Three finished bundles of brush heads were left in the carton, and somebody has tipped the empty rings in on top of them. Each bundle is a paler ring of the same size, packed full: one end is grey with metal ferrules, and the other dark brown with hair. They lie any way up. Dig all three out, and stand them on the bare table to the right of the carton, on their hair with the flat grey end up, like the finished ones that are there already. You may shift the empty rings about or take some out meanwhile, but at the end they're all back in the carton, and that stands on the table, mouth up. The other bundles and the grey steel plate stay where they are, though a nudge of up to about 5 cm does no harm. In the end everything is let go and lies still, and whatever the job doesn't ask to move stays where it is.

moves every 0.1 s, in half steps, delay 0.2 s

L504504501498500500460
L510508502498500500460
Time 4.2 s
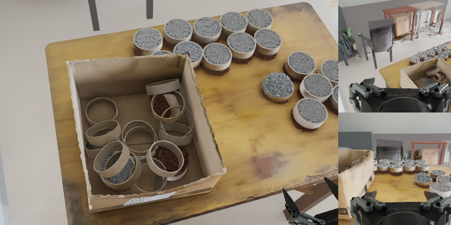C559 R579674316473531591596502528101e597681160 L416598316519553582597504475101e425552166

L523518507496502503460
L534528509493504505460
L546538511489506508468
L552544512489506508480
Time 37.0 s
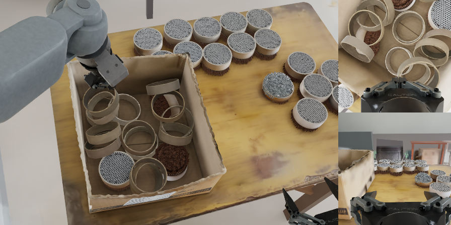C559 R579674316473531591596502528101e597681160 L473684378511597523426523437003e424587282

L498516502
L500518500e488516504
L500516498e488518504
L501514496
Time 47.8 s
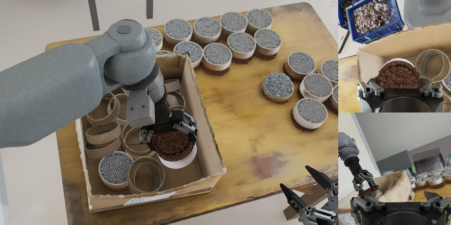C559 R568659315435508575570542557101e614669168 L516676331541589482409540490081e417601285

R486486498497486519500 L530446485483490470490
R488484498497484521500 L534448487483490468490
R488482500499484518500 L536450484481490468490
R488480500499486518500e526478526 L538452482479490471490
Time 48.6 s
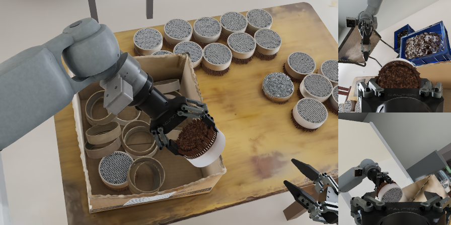C559 R562649314420488558541560568101e624662178 L530656324577556469436567462081e408611283

R486480498496484517500e525472533 L549458478478494473490
R488482498496486515500e525468529 L541464480479496479490
R490492498496490511500 L532472485485498484490
R494494499497492509500 L527476490490498485490e503540504
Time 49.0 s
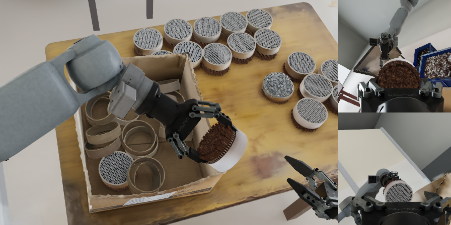C559 R560644312415478549524566571101e627660184 L540648319587535464451570448081e407620284

R494490499499492506500 L525478490490498487490e503544504
R494490501499494506500e515476518 L521482491490498489490
R496492499499494506500e514474514 L517480493493498491490
R496500499498494502500 L514484496493498493490
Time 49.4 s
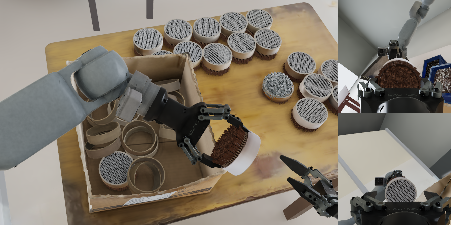C559 R558642312414474545517568571101e629657187 L545645317590525463457569442081e408626285

R498500500498498502500 L514486496495500493490
R498494500499498504500 L514486496495500493490e504522501
R498494498499496504500e507484509 L514486496495498493490e502524500
R498494498499496504500e510480513 L510488497495498495490
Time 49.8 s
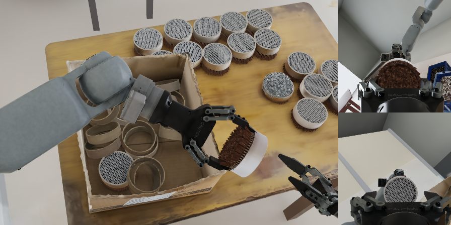C559 R558642312414472543513569571101e631654190 L547643315591519462460568438081e408629285

L506490499
R498504500 L502492502
R500502500 L503492504
L501492504
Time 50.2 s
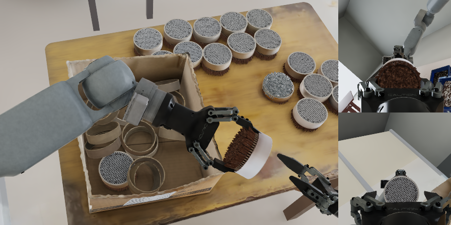C559 R558641312414471541510570571101e632652191 L548642315591517462462567437081e409631285

L501492504
L501494504
L500496502
hold
hold
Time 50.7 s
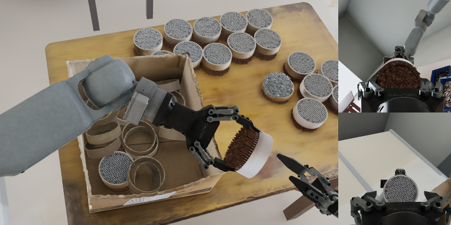C559 R558641312414471541510570571101e632652191 L548642315591516463462568437081e409631285

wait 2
R490500501
R482500505
R465496509
R459494512
R463494508
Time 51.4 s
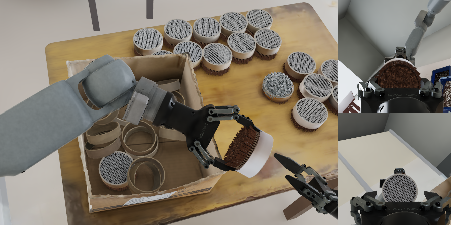C559 R555641313414471542511570570101e632652192 L548641315591516463462568437081e409631285

R471494506
R475492506
R479492505
R482494505
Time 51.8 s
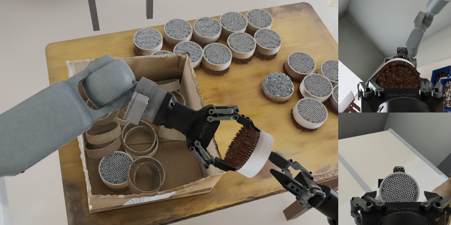C559 R549640315414471542511570570101e633652195 L548641315591516463462568437081e409631285

R482494505
R482494505
R486494504
R490496503
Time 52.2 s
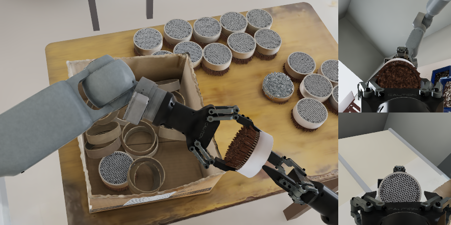C559 R545640316414471542511570571101e633652197 L548641315591516463462568437081e409631285

R490496501
R492498501
R496498501
hold
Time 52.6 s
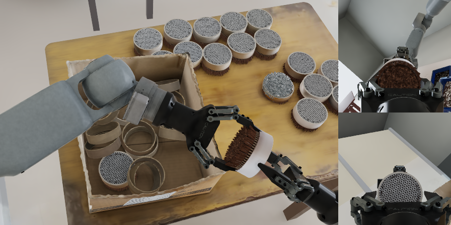C559 R544639317414471541510570571101e633652198 L548641315591516463462568437081e409631285

hold
hold
R500498500500500500460
R500500500500500500460
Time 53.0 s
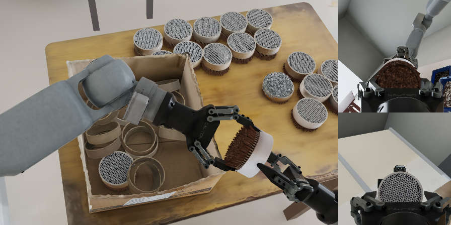C559 R544639317414471541510570571101e633653198 L548641315591516463462568437081e409631285

R500500500500500500460
R498498498500498500460
R498498498500498500460
R498500498500500500460
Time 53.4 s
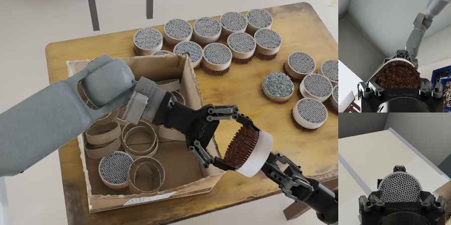C559 R544639317414471541510570571081e633653199 L548641315592516463463568437081e409631285

hold
hold
hold
hold
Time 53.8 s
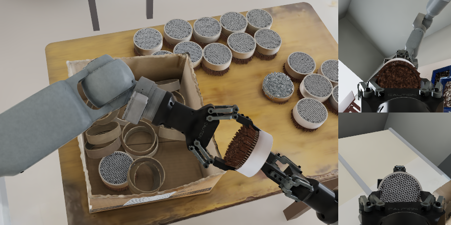C559 R544639317414471542511570571081e633653199 L548641315592516463463568437081e409631285

L502500500500500500521
L502500500500500500521
L500500500500500500518
R505502503 L496502503500500500506
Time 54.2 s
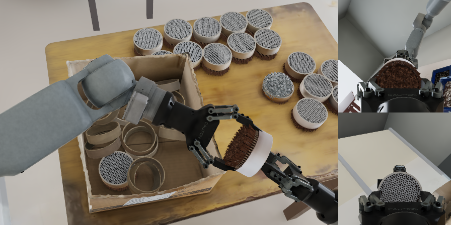C559 R543639317413471541510570571081e633653199 L549641315591516463462568437095e409631285

R505502503 L496502503
R504500501
hold
hold
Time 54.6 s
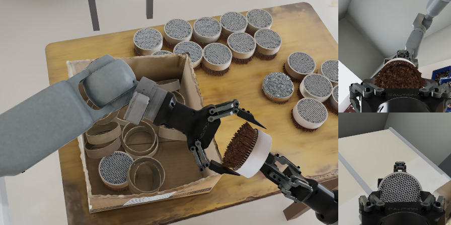C559 R543639317414471541510570570081e633652198 L549641315591516463462568437101e409631285

R516502496 L492500503
R529504490 L487498506
R544514494501498490490 L472494514
R552520498499496480490 L460490518
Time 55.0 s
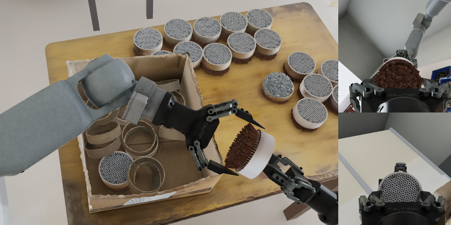C559 R546639316414471541510570571081e633651198 L547641315591516462462568437101e408631285

R541516514498496472490 L445486526500496500500
R524514523498496470490 L438486530498496502500
R513508520500494476490 L447488526
R512508525500494472490 L458498531493486509500
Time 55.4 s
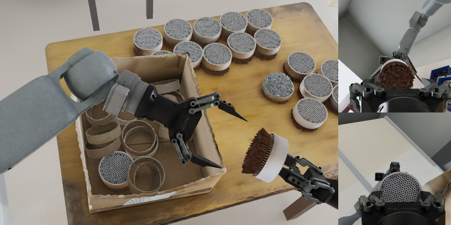C559 R553643317408487538520568570081e636642199 L537640319591516463462567436101e403630282

R511514533497494464490 L459508534488474516500
R510512539496492462490 L459514534487470520500
R510516539496492462490 L468518529487472520500
R508522539496492460490e480374572 L474518526487472518500
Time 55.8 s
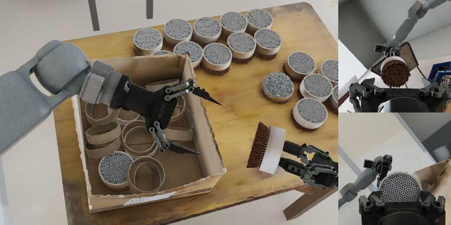C559 R554645323406509533531564571081e637625209 L527641328594523477467558425101e396627277

R506524542496492462490 L472520528488470516500
R503522546496490462490 L472524528490470518500
R503522548494490462490 L474524526490470518500
R502524552494488462490 L476522526492468515500
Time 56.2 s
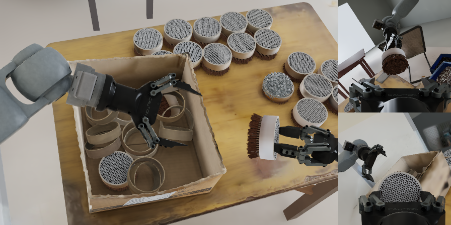C559 R554650331410536526543555572081e632600224 L521645335594534495479546414101e389622271

R500526557496488462490 L476526528494468517500e478470477
R497528563496488462490 L476526528494468517500e485466480
R496530565495488464490 L476524528496468517500
R494532568495488464490 L476528526499470518500
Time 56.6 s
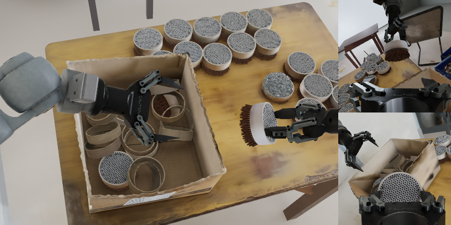C559 R553656342422560517550545574081e620586242 L515650343588545516496540408101e385618267

R494534568497488464490 L479526523501472518500
R497520547499494478490 L488516514502482512500
R495522545499494480490 L488516514504484512500
R496532555496492472490e420498571 L480522525504478516500
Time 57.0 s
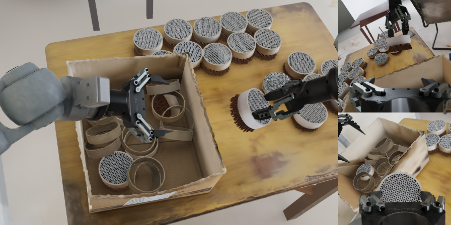C559 R551662354436576510553535577081e604580260 L511655348577555532510540409101e384614265

R489526548496492476490e423498564 L486518516504482514500e508468501
R496528551500494476490 L490516514506484515500e513460504
R498538557500494472490 L483522519507480519500
R487534548498494476490 L488522514504484516500
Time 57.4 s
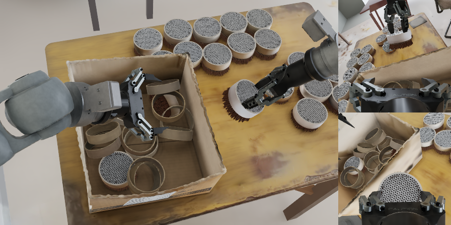C559 R551668363450586505555527579081e591581271 L506659354565561546520545413101e385610265

R491536550501494478490 L490520516506486515500e522460509
R496542555502494473490 L485520522509484519500e530446512
R491540548502494475490 L486522516509486519500
R490544544502494475490 L488524516509488519500
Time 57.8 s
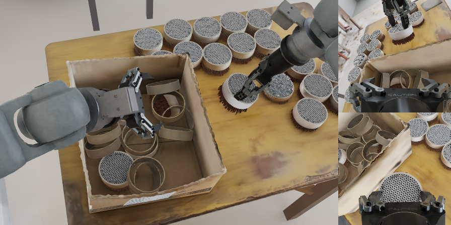C559 R548676374466594503554517582081e577586282 L502663359551565556525552418101e389603267

R497552545504494473490 L487524518509488521500e539456516
R490556542504494475490 L490522518509490519500e550434513
R495560531502496484490 L490524526511490521500
R499558520501498492490 L490530528511490519500
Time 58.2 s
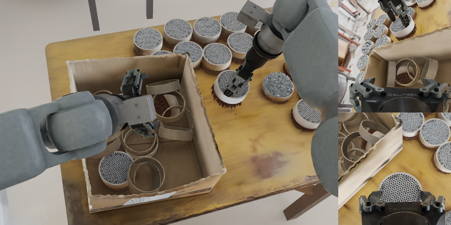C559 R546686382483599504552506585081e566595289 L500667363536567565525560424101e396596271

R502554512501498494490 L494528525509492517500
R501532508 L494516517506496511500e544462508
R498526502 L500510512
R502528502 L500508514500500500500
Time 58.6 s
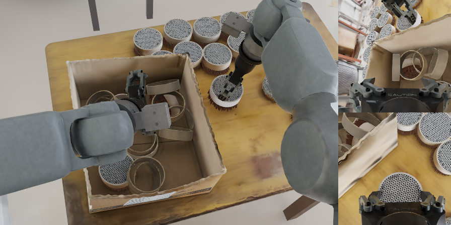C559 R545696384488599504551503586081e561603292 L498672367526567570522567429101e405588274

R500530498 L504510514e528472500
R499526496 L504508512e536460497
R498516498 L499502508
R498514498 L497502505
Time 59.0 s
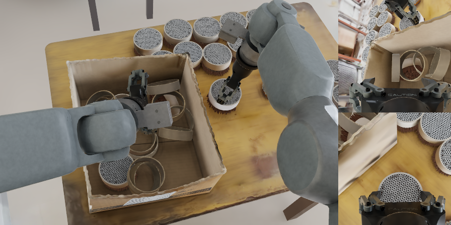C559 R546701385488599504551502586081e561605293 L499674369526567570522566428101e410583274

R500516500 Le525468492
R500518498e510514501 Le535458489
R500512500 L496498503
R496508501 L496502501
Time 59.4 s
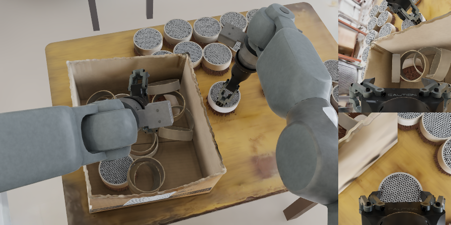C559 R546704385489599504551502586081e561607293 L499674370526566570522567429101e415579273

R498508500 Le529468490
R498506500 Le531466489
hold
L496502501
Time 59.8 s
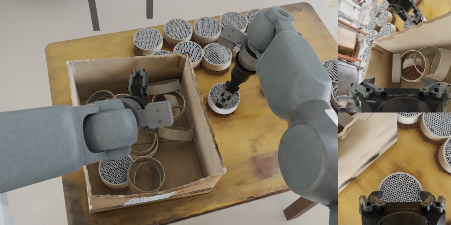C559 R546705385488599504551502586081e562608293 L499674370526566570521567429101e417576272

hold
hold
hold
hold
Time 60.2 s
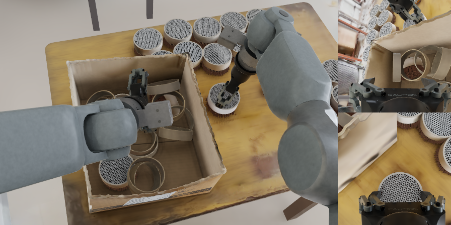C559 R546705385488599504551502586081e562608293 L499674370526567570522567429101e419575272

hold
hold
hold
R500500500500500500521 L505506505500500498460
R500500500500500500521 L508512511500500498460
